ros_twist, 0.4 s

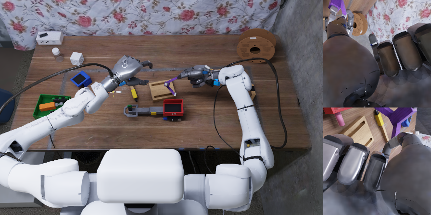R 592 -110 208, -22 93 -29, -58 11 81, 15, tips -50 -151 232, -49 -175 232, -23 -145 131, -4 -146 130, 13 -153 123. L 538 29 303, 41 -43 -81, 80 -25 54, 49, tips -65 144 219, -65 202 218, -29 158 121, -10 158 117, 5 162 110. Camera -166 -42 1252, 50 1 -87, 1 -100 0

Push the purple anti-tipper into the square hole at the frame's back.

right_twist: {linear: {x: 0.028, y: 0.095, z: 0.024}, angular: {x: 0.31, y: 0.01, z: -0.08}}
right_gripper: {position: 0.000}
right_thumb: {thumb_x: 0.000, thumb_y: 0.000, thumb_z: 0.000}
right_index: {index_x: 0.000, index_y: 0.000, index_z: 0.000}
right_middle: {middle_x: 0.000, middle_y: 0.000, middle_z: 0.000}
right_ring: {ring_x: 0.000, ring_y: 0.000, ring_z: 0.000}
right_little: {little_x: 0.000, little_y: 0.000, little_z: 0.000}
left_twist: {linear: {x: 0.000, y: 0.000, z: 0.000}, angular: {x: 0.00, y: 0.00, z: 0.00}}
left_gripper: {position: 0.052}
left_thumb: {thumb_x: 0.000, thumb_y: 0.000, thumb_z: 0.000}
left_index: {index_x: 0.000, index_y: 0.000, index_z: 0.000}
left_middle: {middle_x: 0.000, middle_y: 0.000, middle_z: 0.000}
left_ring: {ring_x: 0.000, ring_y: 0.000, ring_z: 0.000}
left_little: {little_x: 0.000, little_y: 0.000, little_z: 0.000}
